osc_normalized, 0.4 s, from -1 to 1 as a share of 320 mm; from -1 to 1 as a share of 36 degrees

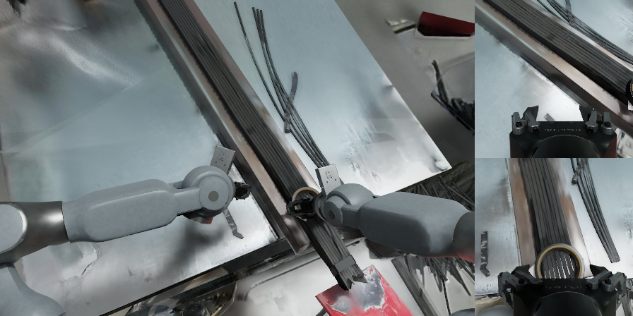R 481 -191 132, 38 11 -92, 26 -97 -1, 101. L 512 9 192, 41 -16 -90, -37 -93 -1, 70. Camera 111 4 1197, 43 -1 -90, -3 -100 0

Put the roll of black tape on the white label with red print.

[-0.023, -0.004, 0.069, 0.004, -0.001, 0.001, -0.99, 0.000, 0.000, 0.000, 0.000, 0.000, 0.000, -0.37]
